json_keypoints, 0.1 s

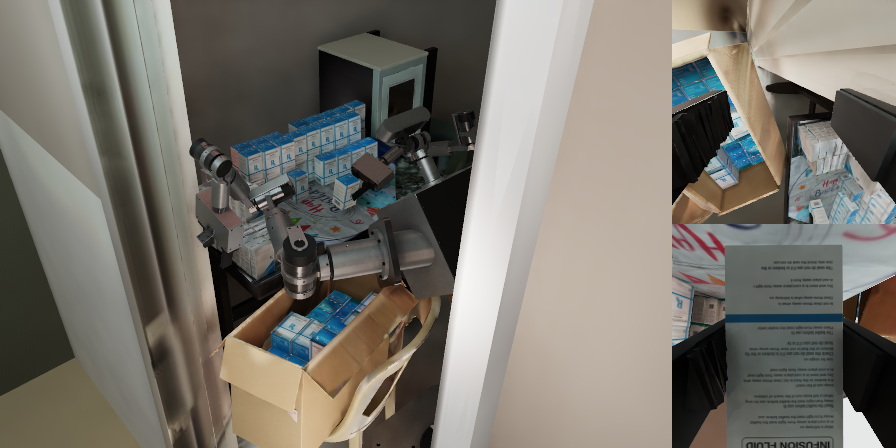R 567 -223 96, 3 93 -37, -99 -3 -15, 56. L 309 458 299, 27 0 -96, 96 4 27, 72. Camera -823 1008 1222, 63 -53 -56, -64 -77 0
{"right": {"points": [563.0, -334.2, 141.0, 604.3, -221.9, 102.2, 529.5, -223.9, 90.7]}, "left": {"points": [275.9, 457.8, 414.5, 352.6, 460.0, 311.5, 264.4, 456.5, 286.6]}}

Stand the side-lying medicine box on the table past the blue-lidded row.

{"right": {"points": [573.0, -352.3, 126.6, 620.3, -245.9, 80.7, 549.6, -238.9, 79.0]}, "left": {"points": [275.9, 457.6, 414.6, 352.3, 459.7, 311.5, 264.8, 456.3, 286.7]}}
